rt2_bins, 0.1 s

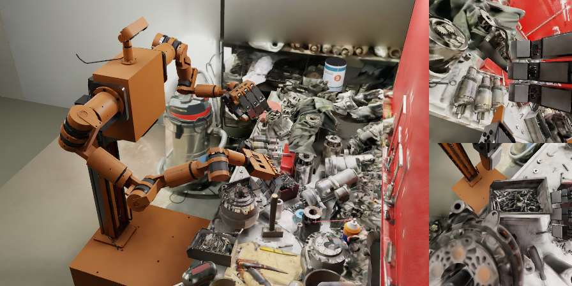R 517 -94 127, -69 -19 -69, -72 18 67, 114, tips -129 -32 146, -225 -161 110, -204 -194 106, -176 -220 93. L 449 310 172, 43 1 -90, 90 -12 43, 22, tips -133 67 122, -119 91 119, -95 117 119, -72 141 108. Camera 915 -1471 1281, -28 78 -56, 94 34 0

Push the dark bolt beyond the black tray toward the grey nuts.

0 128 127 122 128 128 128 1 128 128 128 128 128 128 128 128 128 128 128 128 128 128 128 128 128 128 210 128 128 128 128 128 128 128 128 128 128 128 128
